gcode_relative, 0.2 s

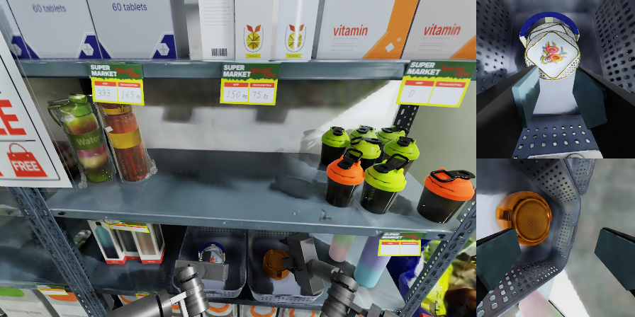R 583 -174 133, 74 29 -61, 58 21 79, 82. L 560 104 86, 59 -6 -81, -11 -99 -1, 35. Base. Camera 62 2 823, 87 0 -50, 0 -100 0

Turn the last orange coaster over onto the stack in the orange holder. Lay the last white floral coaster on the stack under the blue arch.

T1 G91 G1 X-0.4 Y-0.1 Z-0.6 A0.0 B0.1 C-0.1 S81.9
T2 G91 G1 X-0.3 Y0.1 Z-0.3 A0.0 B0.0 C0.0 S34.5
